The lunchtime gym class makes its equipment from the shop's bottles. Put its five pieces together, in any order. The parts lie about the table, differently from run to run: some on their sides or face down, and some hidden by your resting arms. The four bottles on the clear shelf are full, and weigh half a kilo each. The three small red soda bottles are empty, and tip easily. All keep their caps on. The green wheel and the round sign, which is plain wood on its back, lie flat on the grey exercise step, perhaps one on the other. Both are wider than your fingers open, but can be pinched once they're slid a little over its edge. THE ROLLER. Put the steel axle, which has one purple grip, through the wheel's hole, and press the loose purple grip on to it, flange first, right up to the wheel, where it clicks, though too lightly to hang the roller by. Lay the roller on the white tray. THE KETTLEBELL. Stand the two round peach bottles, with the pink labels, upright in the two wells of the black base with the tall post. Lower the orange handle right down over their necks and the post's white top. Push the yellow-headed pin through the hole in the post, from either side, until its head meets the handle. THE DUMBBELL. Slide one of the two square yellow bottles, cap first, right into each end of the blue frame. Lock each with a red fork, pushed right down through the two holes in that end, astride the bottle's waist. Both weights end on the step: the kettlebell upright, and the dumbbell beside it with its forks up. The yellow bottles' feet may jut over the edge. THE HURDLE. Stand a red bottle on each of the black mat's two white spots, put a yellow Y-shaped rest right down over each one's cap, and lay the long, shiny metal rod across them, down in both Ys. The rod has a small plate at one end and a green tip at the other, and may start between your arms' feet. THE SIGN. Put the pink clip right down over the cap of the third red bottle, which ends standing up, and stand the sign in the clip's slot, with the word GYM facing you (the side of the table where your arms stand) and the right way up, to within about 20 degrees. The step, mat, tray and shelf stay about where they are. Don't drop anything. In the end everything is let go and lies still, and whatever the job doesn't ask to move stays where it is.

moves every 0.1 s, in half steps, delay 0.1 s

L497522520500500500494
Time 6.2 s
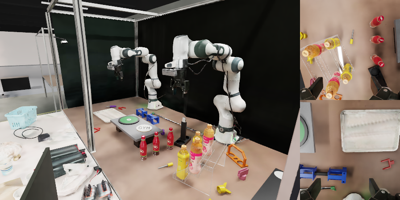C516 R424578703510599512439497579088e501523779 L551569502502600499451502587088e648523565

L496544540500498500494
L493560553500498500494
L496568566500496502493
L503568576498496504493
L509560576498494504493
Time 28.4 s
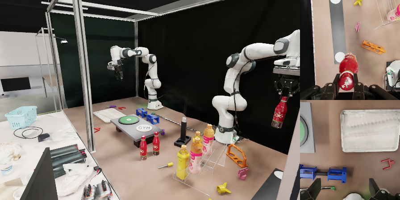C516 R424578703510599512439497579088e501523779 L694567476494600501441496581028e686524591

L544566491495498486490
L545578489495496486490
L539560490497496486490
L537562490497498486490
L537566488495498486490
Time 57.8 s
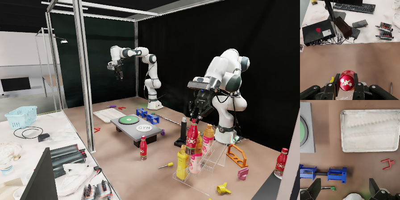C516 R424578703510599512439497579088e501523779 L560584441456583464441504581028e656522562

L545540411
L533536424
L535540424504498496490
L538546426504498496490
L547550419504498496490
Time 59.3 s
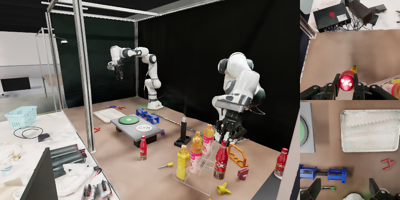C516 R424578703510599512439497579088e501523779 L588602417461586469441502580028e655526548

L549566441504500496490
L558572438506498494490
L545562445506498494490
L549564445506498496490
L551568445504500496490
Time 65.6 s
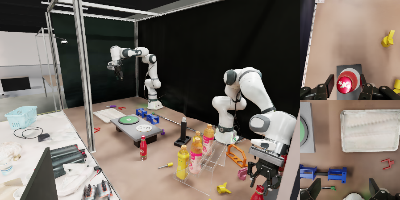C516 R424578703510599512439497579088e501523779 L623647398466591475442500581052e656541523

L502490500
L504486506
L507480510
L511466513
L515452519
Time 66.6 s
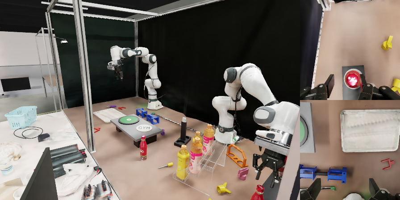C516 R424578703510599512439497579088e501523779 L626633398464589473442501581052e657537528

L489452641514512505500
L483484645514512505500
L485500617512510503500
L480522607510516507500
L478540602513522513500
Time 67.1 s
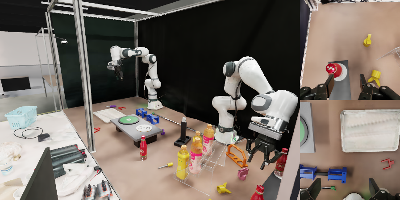C516 R424578703510599512439497579088e501523779 L624626414460590481445494584052e660529540

L474552604513524517500
L481538583511518515500
L486546569511520515500
L488556561511522519500
L487572555513526521500
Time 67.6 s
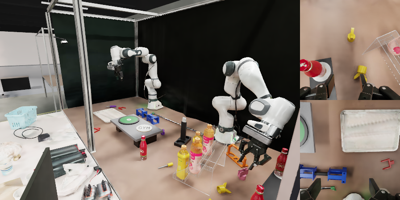C516 R424578703510599512439497579088e501523779 L620635426453588492456485588052e660529540

L492564541511520517500
L490572533511518517500
L484574527509518517500
L479580525509518519500
L483560517507514518500
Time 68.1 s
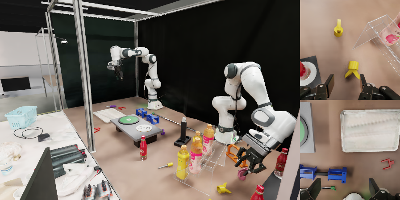C516 R424578703510599512439497579088e501523779 L620649432445584503468476591052e660533534

L481556513507512516500
L479548511505512516500
L477542511505510516500
L479538511505508514500
L481528509503508512500
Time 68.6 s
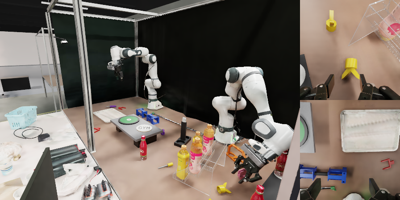C516 R424578703510599512439497579088e501523779 L618662434442581509474471592052e660538526

L481520509503506512500
L480512507501504512500
L480508507501504512500
L482508507501504510500
L482508507501504510500
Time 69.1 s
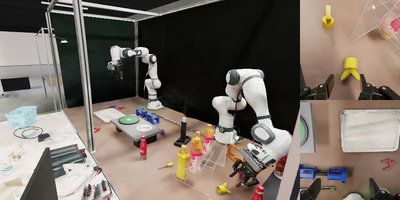C516 R424578703510599512439497579088e501523779 L616667435441580512477469592052e659541523

L482510507501502510500
L482508505501502510500
L486504505500502508500
L488498503498502508500
L490494503498502508500
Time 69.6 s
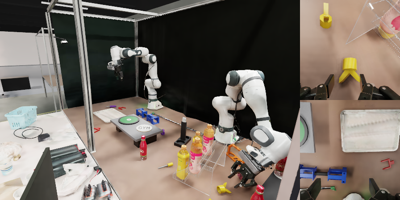C516 R424578703510599512439497579088e501523779 L615670436440579513478468592052e659543521

L490492503498502508500
L490494503498502508500
L490494503498502508500
L490494505498500508500
L490494505498500508500
L492494504498500508500
L492494504498502506500
L492494504498502506500
L492494504498502506500
L492494504498502506500
L478512507498502506500
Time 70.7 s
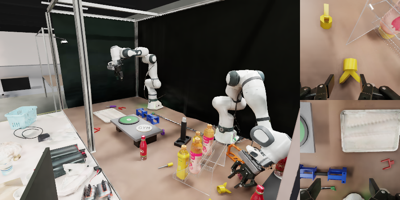C516 R424578703510599512439497579088e501523779 L615670436440579513478468592052e659543521

L467528510
L459546513500498504500
L459554513
L469544512
L473538510
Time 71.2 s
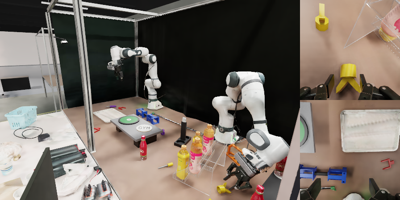C516 R424578703510599512439497579088e501523779 L609675437438577513479468592052e658545519

L476528505
L476524503
L478520503
L480520501
L480518501
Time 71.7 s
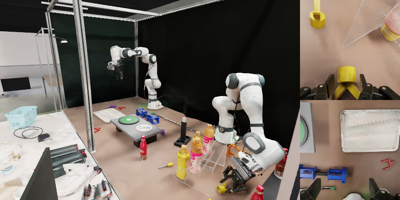C516 R424578703510599512439497579088e501523779 L605680438437577513479467592052e657548517

L484516501
L482516501
L482516499
L486514499
L488510499
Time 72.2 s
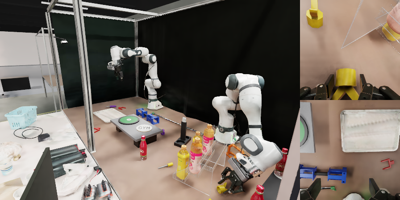C516 R424578703510599512439497579088e501523779 L603682439437577513479467592052e656549516

L492506498
L492504498
L492502498
L494502498
L496502500
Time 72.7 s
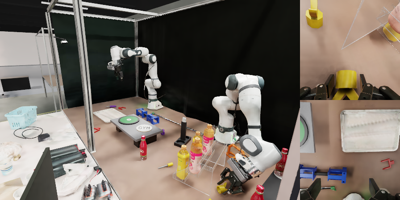C516 R424578703510599512439497579088e501523779 L602683439437577512479468592052e656549515

hold
hold
L502502500500500500460
L502502500500500500460
L502502500500500498460
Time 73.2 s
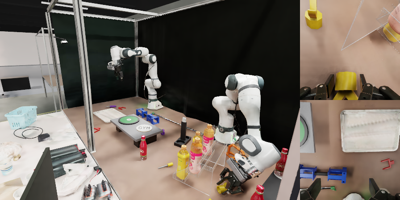C516 R424578703510599512439497579088e501523779 L602683439437577512479468592045e655549516

L502502500500500498461
L502502500500500498461
L502502500500500500461
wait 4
L502494500
L502488500
L502474500
L502462502
L504440504
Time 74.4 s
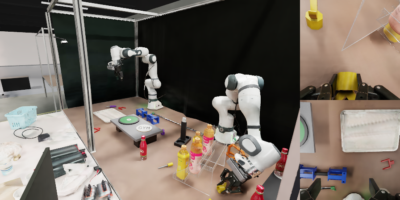C516 R424578703510599512439497579088e501523779 L602683438437577512479469592039e655549516

L504418508
L505398512
L507386518
L510410525508500496490
L514440531508500494490
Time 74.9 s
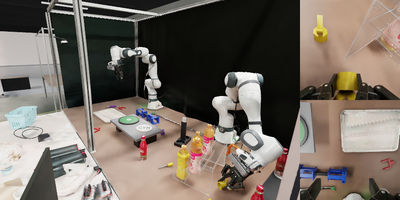C516 R424578703510599512439497579088e501523779 L600672434435576509479471593039e656546519

L516468537509502491490
L519484541509502491490
L518488539509502491490
L518486537509502491490
L518484535509502491490
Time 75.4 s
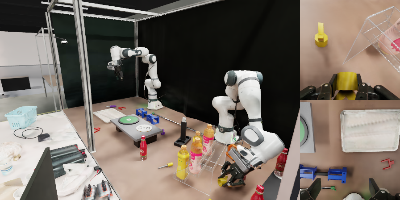C516 R424578703510599512439497579088e501523779 L600668435435576509479471593039e656543521

L518484533509502491490
L518482533509502491490
L518482533509502491490
L518482533508502494490
L516482533508502494490
L516482533508502494490
L516482533508502494490
L516482533508502494490
L516482533508502494490
L516482529508500494490
L511484521506500496490
L507490514
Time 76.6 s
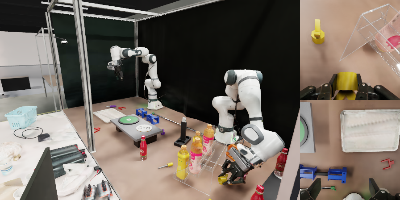C516 R424578703510599512439497579088e501523779 L601667437437577511479469593039e656542522

L502496508
L502500506
L500502504
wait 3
L523478491504494498490
L547454479508486500490
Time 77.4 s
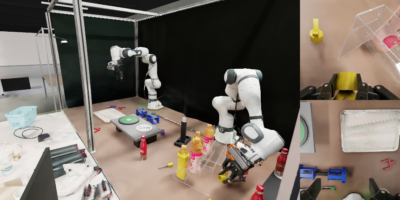C516 R424578703510599512439497579088e501523779 L602666439437577512478468592039e657540524

L550438473514474503490
L546430471520464505490
L532434474522460507490
L521440479525458509490
L511448483525456511490
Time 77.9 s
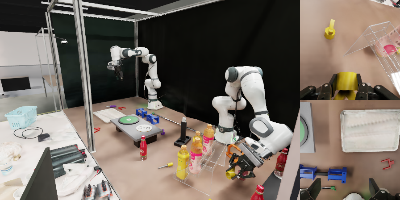C516 R424578703510599512439497579088e501523779 L610656435436576509462458582039e659537528

L505452486525454513490
L501454486525454515490
L501456488525454517490
L501456488527454518490
L501458488527454518490
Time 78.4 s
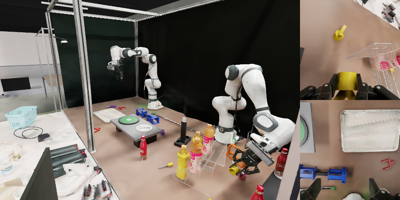C516 R424578703510599512439497579088e501523779 L612648433432573504444444561039e661534531

L501458488527454518490
L499460486527454518490
L499460486527454520490
L499462488527456520490
L501462488527456520490
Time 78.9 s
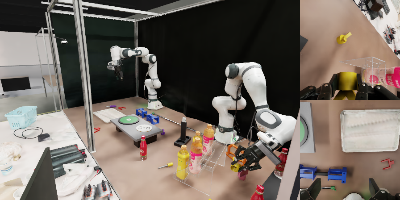C516 R424578703510599512439497579088e501523779 L613642432427568497435431532039e662532535

L503462486527456520490
L503462484529458522490
L503464484529458522490
L505466482530458524490
L505466482530458524490
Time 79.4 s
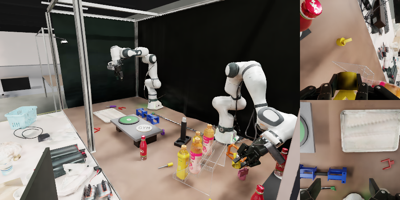C516 R424578703510599512439497579088e501523779 L614637431422562492437422500039e663531537

L505466482530460524490
L507466480530460524490
L507466480530460524490
L509466477532460524490
L511468477532462526490
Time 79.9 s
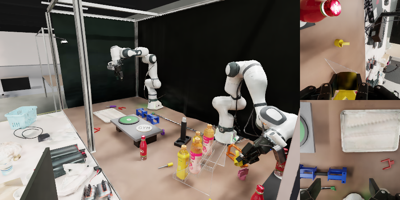C516 R424578703510599512439497579088e501523779 L615633429419556485450419469039e664530539

L511468475532462526490
L512468473532462528490
L512470473532462528490
L514472471532464528490
L514472471532464528490
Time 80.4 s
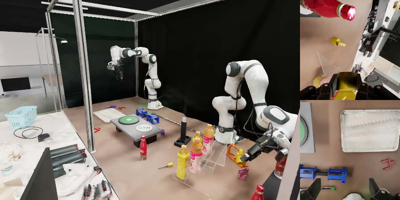C516 R424578703510599512439497579088e501523779 L616629426416550479470425442039e665529539

L516474469532466528490
L518474467532466530490
L520478465532466530490
L522482461532466530490
L524486458534468532490
